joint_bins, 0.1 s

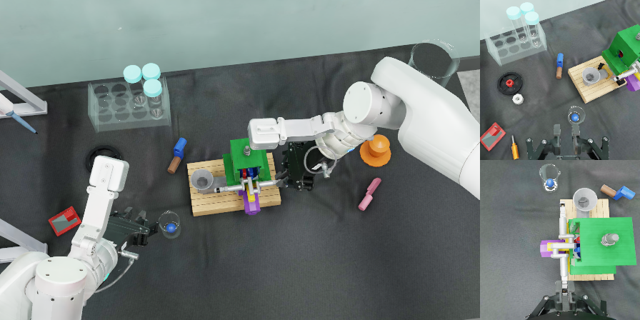R joints 91 26 -113 -64 52 16 55, 511 -53 120, -1 49 -87, 100 4 2, 7. L joints -19 67 30 -125 -93 45 33, 447 204 173, 66 -26 -71, -38 -93 0, 15. Camera 86 69 1083, 44 -5 -90, -11 -99 0

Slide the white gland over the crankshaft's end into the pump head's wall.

128 127 128 129 128 128 128 0 128 128 128 128 128 128 128 53
